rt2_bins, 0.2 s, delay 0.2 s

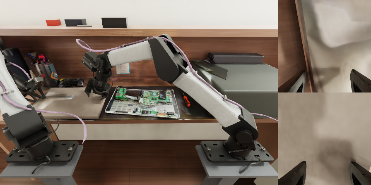R 296 227 42, 21 43 -88, 11 -90 -42, 54. L 298 524 28, 15 -46 -88, -7 -89 45, 54. Camera -249 2 417, 84 0 -54, 0 -100 0

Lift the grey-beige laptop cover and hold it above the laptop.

0 127 120 127 129 128 128 100 128 128 128 128 128 128 101
